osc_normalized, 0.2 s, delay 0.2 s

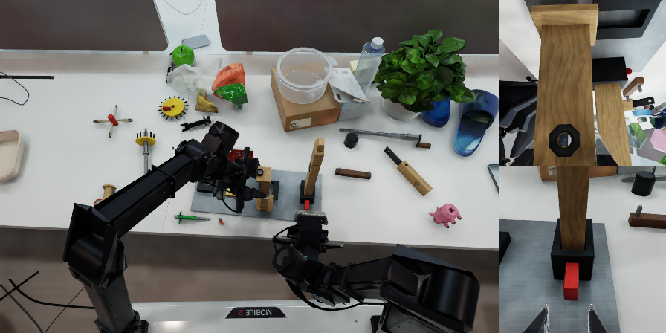R 263 -135 48, 92 -13 -37, -14 -99 2, 25. L 317 -27 129, -7 -70 -71, 99 -13 4, 36. Camera -20 -14 863, 48 3 -88, -2 -100 -4

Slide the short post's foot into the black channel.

[0.000, 0.000, 0.000, 0.000, 0.000, 0.000, 0.40, 0.000, 0.001, -0.031, 0.005, -0.004, 0.000, 1.00]
